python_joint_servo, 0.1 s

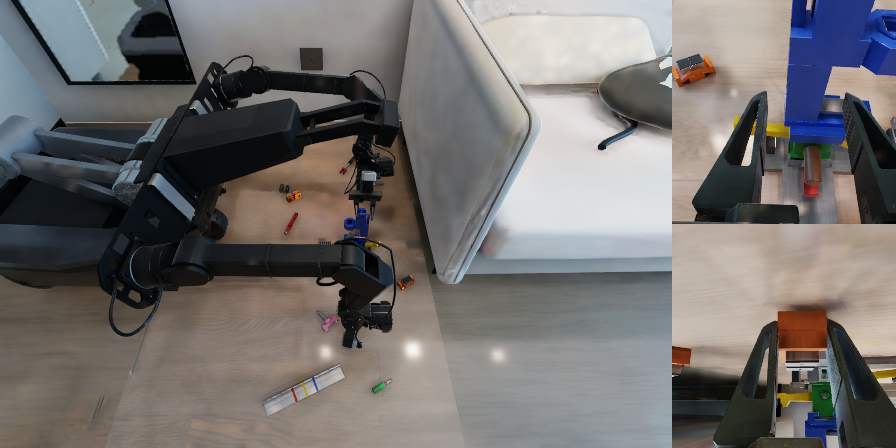R joints 0 104 -66 -29 34 105, 338 -233 21, 11 56 -82, -98 20 1, 26. L joints -24 107 -79 -24 -52 74, 351 18 145, 1 -97 -25, -100 -3 4, 41. Camera 287 -663 980, -2 61 -79, 100 5 1
right.servo_j([-0.006, 1.810, -1.145, -0.506, 0.588, 1.832])
right.gripper.move(0.026)
left.servo_j([-0.427, 1.875, -1.373, -0.416, -0.902, 1.291])
left.gripper.move(0.041)

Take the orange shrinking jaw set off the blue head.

right.servo_j([-0.009, 1.831, -1.156, -0.516, 0.598, 1.833])
right.gripper.move(0.000)
